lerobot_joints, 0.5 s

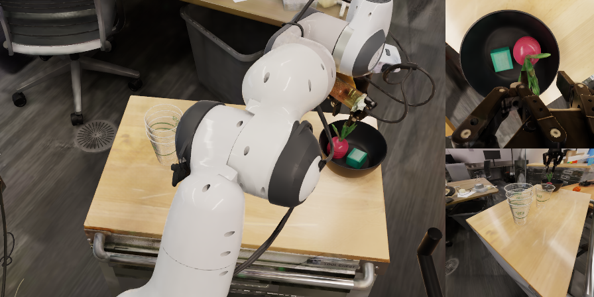R joints -20 27 -7 -85 4 114 14, 632 -292 136, 2 -1 -100, 67 75 1, 42. Camera -281 -107 1033, 65 8 -75, 12 -99 0
{"j1.pos": -19.5, "j2.pos": 27.0, "j3.pos": -6.8, "j4.pos": -85.3, "j5.pos": 3.9, "j6.pos": 114.0, "j7.pos": 14.0, "grip.pos": 48}

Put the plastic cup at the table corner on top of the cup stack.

{"j1.pos": -12.9, "j2.pos": 13.3, "j3.pos": -5.7, "j4.pos": -100.9, "j5.pos": 1.6, "j6.pos": 114.8, "j7.pos": 22.4, "grip.pos": 42}
